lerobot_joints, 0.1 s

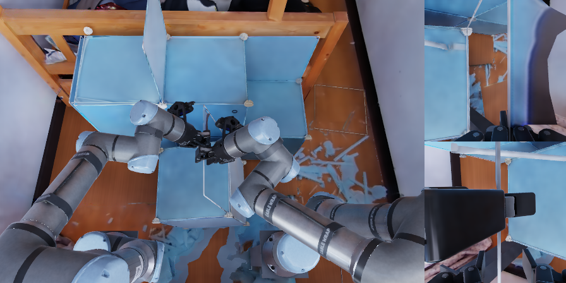R joints -41 -75 -141 -27 112 54, 295 -19 820, 0 57 -82, -1 -82 -57, 44. L joints -98 -83 -130 -50 56 -13, 356 -34 811, 1 -57 -82, 4 -82 57, 4. Camera -34 -52 1794, 38 0 -93, 0 -100 0
{"right_j1.pos": -41.4, "right_j2.pos": -74.6, "right_j3.pos": -140.9, "right_j4.pos": -27.0, "right_j5.pos": 112.3, "right_j6.pos": 54.1, "right_grip.pos": 51, "left_j1.pos": -98.2, "left_j2.pos": -82.8, "left_j3.pos": -130.3, "left_j4.pos": -50.4, "left_j5.pos": 55.6, "left_j6.pos": -12.9, "left_grip.pos": 5}

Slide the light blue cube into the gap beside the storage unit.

{"right_j1.pos": -43.9, "right_j2.pos": -73.0, "right_j3.pos": -139.3, "right_j4.pos": -31.2, "right_j5.pos": 113.5, "right_j6.pos": 51.7, "right_grip.pos": 50, "left_j1.pos": -95.0, "left_j2.pos": -80.6, "left_j3.pos": -131.4, "left_j4.pos": -53.8, "left_j5.pos": 55.7, "left_j6.pos": -8.9, "left_grip.pos": 0}
